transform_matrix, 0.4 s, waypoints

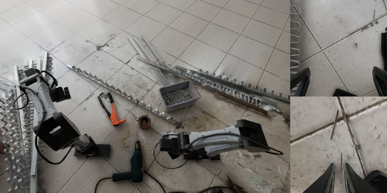R 7 -157 16, 3 1 -100, 53 -85 0, 20. L 225 480 193, 21 10 -97, 43 -90 0, 98. Camera -154 0 911, 50 2 -87, 3 -100 0
right matrix: 0.846 0.532 0.028 0.007 0.532 -0.847 0.015 -0.157 0.031 0.002 -1.000 0.016; gripper: 0.020
left matrix: 0.876 0.432 0.213 0.225 0.419 -0.902 0.104 0.480 0.237 -0.002 -0.971 0.193; gripper: 0.098

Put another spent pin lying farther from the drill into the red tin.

right matrix: 0.843 0.535 0.046 0.012 0.535 -0.845 0.013 -0.158 0.046 0.013 -0.999 0.013; gripper: 0.015
left matrix: 0.882 0.419 0.213 0.225 0.407 -0.908 0.102 0.480 0.236 -0.003 -0.972 0.192
